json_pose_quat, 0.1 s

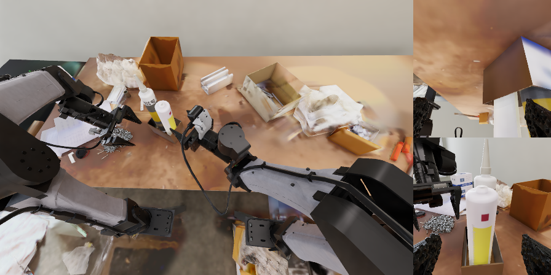R 301 108 190, 52 86 -1, 86 -52 0, 80. L 286 298 116, 0 -56 -83, 100 2 -1, 93. Camera 82 0 551, 42 6 -90, 8 -100 -3
{"right": {"position": [0.301, 0.108, 0.190], "rotation": [0.346, -0.620, -0.349, -0.612], "gripper": 0.080}, "left": {"position": [0.286, 0.298, 0.116], "rotation": [0.203, 0.669, 0.684, -0.208], "gripper": 0.093}}

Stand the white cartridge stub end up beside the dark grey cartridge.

{"right": {"position": [0.292, 0.099, 0.195], "rotation": [0.350, -0.621, -0.356, -0.604]}, "left": {"position": [0.287, 0.298, 0.116], "gripper": 0.094}}
